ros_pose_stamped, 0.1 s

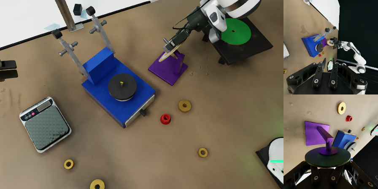R 560 -315 163, 9 68 -73, -60 62 50, 71. L 496 179 395, 1 -91 -42, 1 -42 91, 30. Camera 136 4 788, 39 -18 -90, -42 -91 0
right_pose: {position: {x: 0.5604, y: -0.3146, z: 0.1625}, orientation: {x: -0.279, y: 0.887, z: 0.334, w: 0.158}}
right_gripper: {position: 0.0708}
left_pose: {position: {x: 0.4958, y: 0.1791, z: 0.3955}, orientation: {x: 0.843, y: 0.005, z: 0.002, w: 0.539}}
left_gripper: {position: 0.0297}

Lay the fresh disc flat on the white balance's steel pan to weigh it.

right_pose: {position: {x: 0.5627, y: -0.3135, z: 0.1639}, orientation: {x: -0.277, y: 0.887, z: 0.334, w: 0.158}}
right_gripper: {position: 0.0738}
left_pose: {position: {x: 0.4959, y: 0.1792, z: 0.3956}, orientation: {x: 0.843, y: 0.005, z: 0.002, w: 0.538}}
left_gripper: {position: 0.0301}
